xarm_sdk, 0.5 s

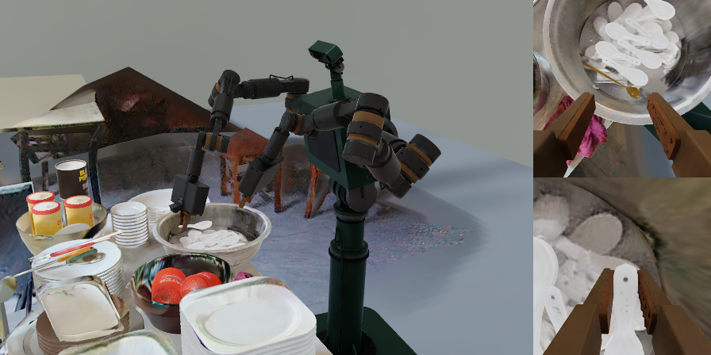R 594 2 83, 27 8 -96, 31 -95 0, 15. L 446 195 220, 32 -33 -89, -71 -70 0, 36. Base. Camera 892 1614 834, -32 -88 -34, -94 34 0
right.set_servo_cartesian([594.5, 1.9, 83.1, 179.7, -16.1, 18.4])
right.set_gripper_position(172)
left.set_servo_cartesian([445.7, 195.3, 220.1, 179.8, -26.9, -45.4])
left.set_gripper_position(428)
base.move(0.0, 0.0, 0.0)

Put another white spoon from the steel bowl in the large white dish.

right.set_servo_cartesian([595.3, -7.0, 142.1, 179.7, -16.2, 18.3])
right.set_gripper_position(59)
left.set_servo_cartesian([445.6, 195.2, 220.0, 179.7, -27.0, -45.4])
left.set_gripper_position(423)
